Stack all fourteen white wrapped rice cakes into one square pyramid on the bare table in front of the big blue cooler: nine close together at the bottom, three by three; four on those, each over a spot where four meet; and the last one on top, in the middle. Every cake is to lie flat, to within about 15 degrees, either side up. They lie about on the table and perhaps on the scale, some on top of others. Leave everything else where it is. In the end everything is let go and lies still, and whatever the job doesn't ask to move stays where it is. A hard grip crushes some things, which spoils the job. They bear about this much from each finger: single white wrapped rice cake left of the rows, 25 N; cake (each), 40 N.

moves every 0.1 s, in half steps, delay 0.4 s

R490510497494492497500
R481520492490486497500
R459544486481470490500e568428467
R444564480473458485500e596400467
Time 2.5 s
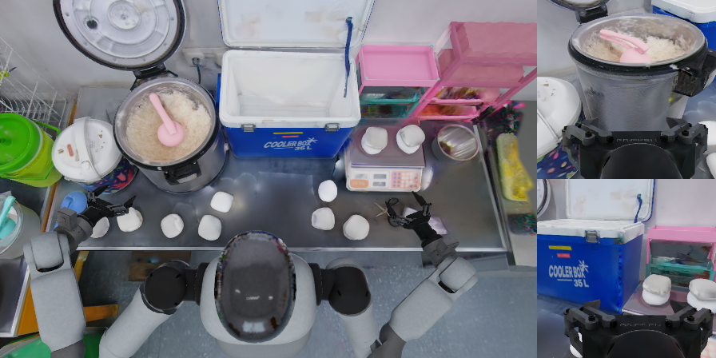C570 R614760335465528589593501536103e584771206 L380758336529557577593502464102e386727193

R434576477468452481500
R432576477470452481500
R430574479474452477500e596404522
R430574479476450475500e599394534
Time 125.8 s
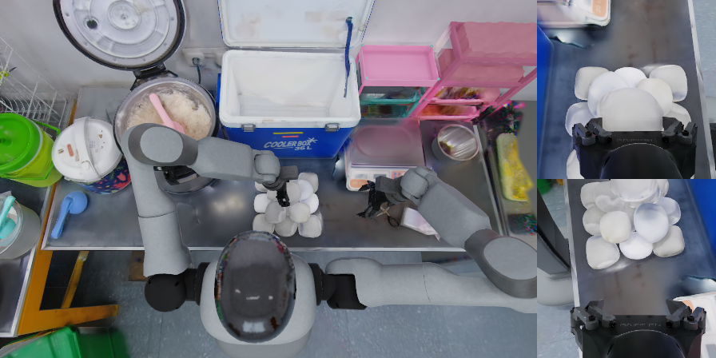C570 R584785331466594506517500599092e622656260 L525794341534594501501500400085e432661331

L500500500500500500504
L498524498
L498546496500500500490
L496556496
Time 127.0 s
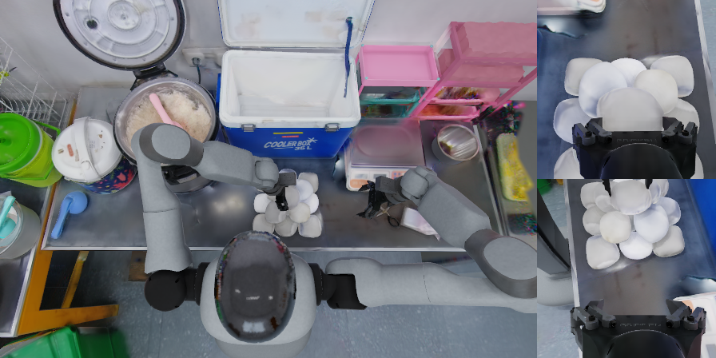C570 R584785331466594506517500599092e622656260 L524807340534594500501500400085e434671336

L502502502500500500514
L500502502500500500507
L500480500
L500458500
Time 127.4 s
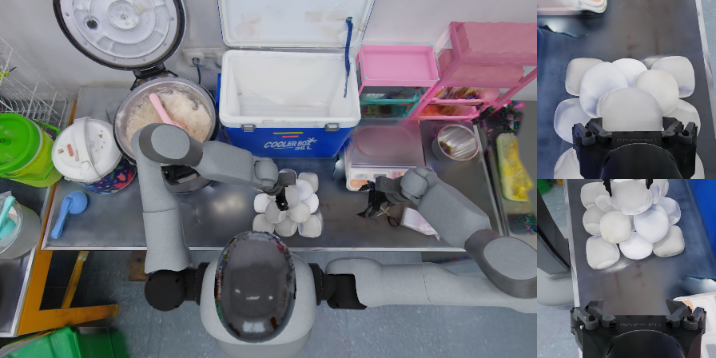C570 R584785331466594506517500599092e622656260 L524807340535594501501500400085e433671337

L462434496499498494500
L423426488497496488500
L386442478497494488500
L375462467497496490500
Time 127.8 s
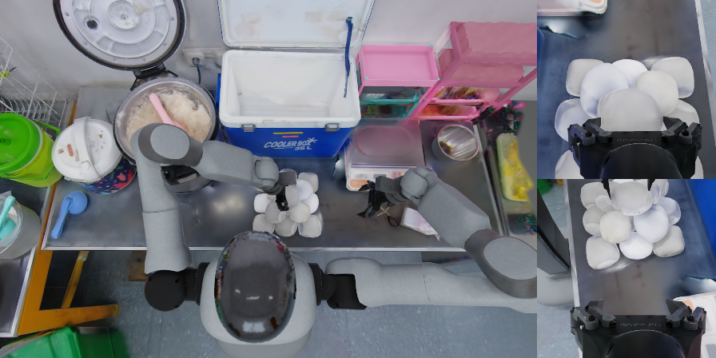C570 R584785331466594506517500599092e622656260 L525803341535594501501500400092e428668334

L365474462496496498500e381468407
L367476462498496502500e398468397
L383478466501496508500
L397482467501494512500
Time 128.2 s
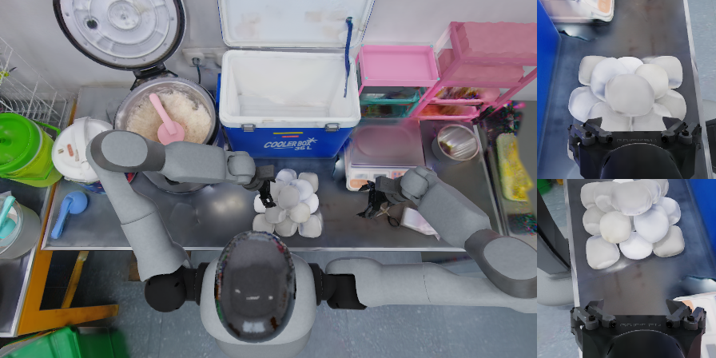C570 R584785331466594506517500599092e622656260 L505790339543590501504499400092e407661322

L428488475501494512500
L456494481499494510500e510462463
L481498490e522466484
L490500497
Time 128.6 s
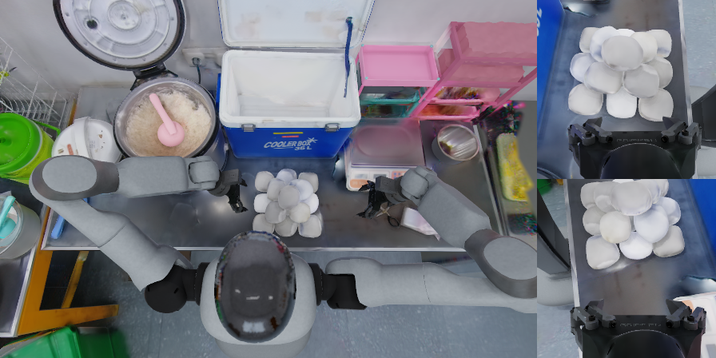C570 R584785331466594506517500599092e622656260 L482786334540592503507500400092e391656306

L496502498
hold
hold
hold
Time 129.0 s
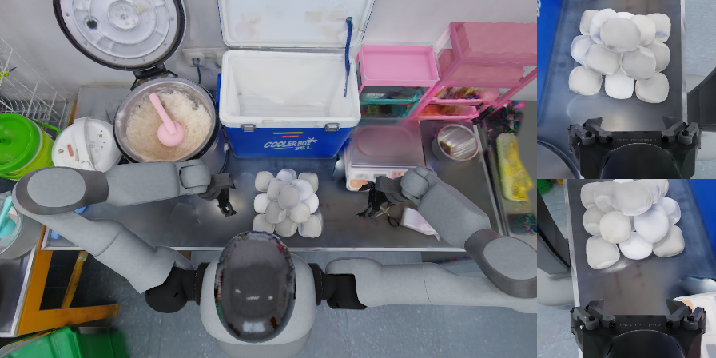C570 R584785331466594506517500599092e622656260 L474784331534594504510500400092e389651298

hold
hold
hold
hold
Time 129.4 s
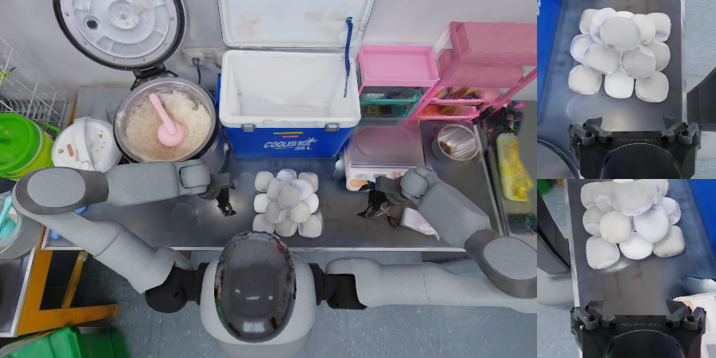C570 R584785331466594506517500599092e622656260 L474784331534594504510500400092e389651298

hold
hold
hold
hold
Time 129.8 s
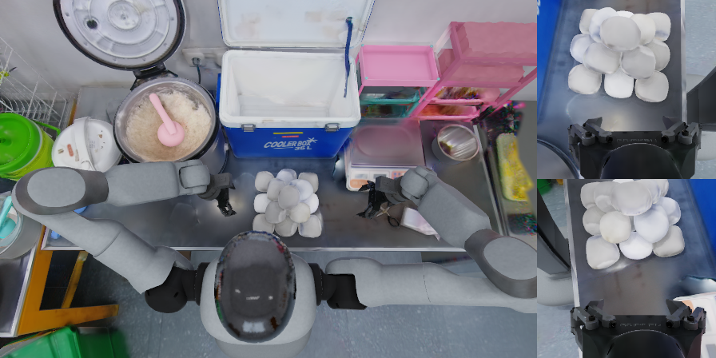C570 R584785331466594506517500599092e622656260 L474784331534594504510500400092e389651298

hold
hold
hold
hold
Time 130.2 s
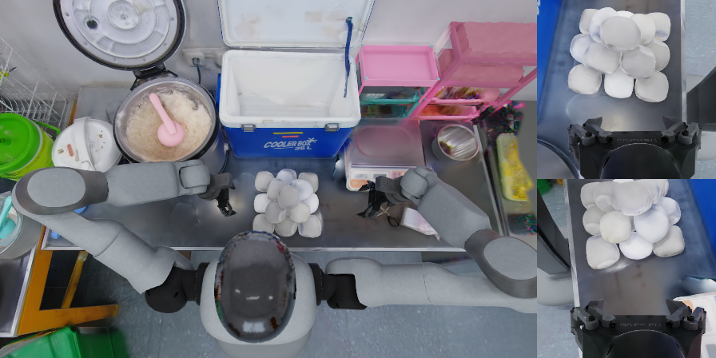C570 R584785331466594506517500599092e622656260 L474784331534594504510500400092e389651298

done
